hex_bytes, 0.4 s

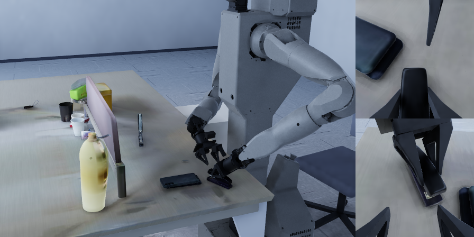R 158 821 1678, 38 55 -75, -90 2 -44, 55. L 165 844 1608, -54 67 52, 69 0 72, 27. Camera 887, 0 34 94, 100 0 0

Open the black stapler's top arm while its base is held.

8008008008008008005F97E48B47DF5CC8069E6BC1
